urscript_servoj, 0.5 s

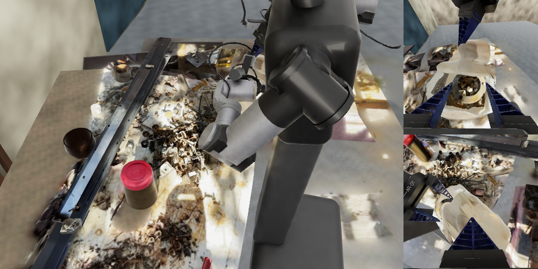R joints 51 -39 -41 -128 -93 69 -135, 142 -382 201, 46 37 -81, 42 -89 -17, 0. L joints -43 11 -77 -97 42 32 100, 129 -279 163, -12 -87 -47, -99 13 0, 82. Camera 90 789 985, 14 -67 -73, -98 -21 0
servoj([0.8976, -0.6780, -0.7196, -2.2386, -1.6318, 1.2100, -2.3607]) # right
rq_move(255) # right
servoj([-0.7539, 0.1952, -1.3366, -1.6980, 0.7256, 0.5549, 1.7533]) # left
rq_move(54) # left

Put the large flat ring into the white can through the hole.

servoj([0.8995, -0.6787, -0.7173, -2.2362, -1.6294, 1.2110, -2.3590]) # right
servoj([-0.7493, 0.1839, -1.3365, -1.6924, 0.7156, 0.5566, 1.7514]) # left
rq_move(23) # left
